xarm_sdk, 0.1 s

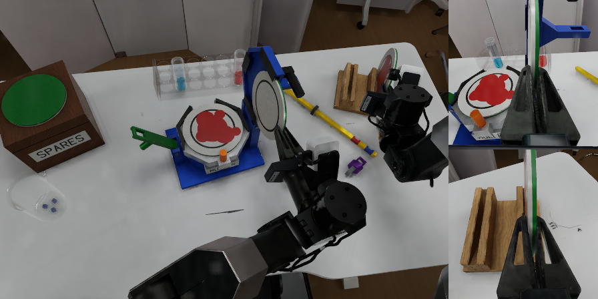R 489 -393 102, 87 -36 -34, -38 -92 0, 6. L 352 -108 201, 98 18 -1, 18 -97 -17, 6. Camera 72 32 721, 45 -6 -89, -13 -99 0
right.set_servo_cartesian([488.8, -393.2, 102.0, -179.7, -70.1, -22.8])
right.set_gripper_position(53)
left.set_servo_cartesian([351.8, -108.0, 200.7, -92.3, -80.4, -77.4])
left.set_gripper_position(55)

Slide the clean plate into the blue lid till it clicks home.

right.set_servo_cartesian([489.1, -393.3, 102.1, -179.7, -70.1, -22.8])
right.set_gripper_position(0)
left.set_servo_cartesian([364.2, -105.1, 200.7, -91.6, -80.1, -77.6])
left.set_gripper_position(0)
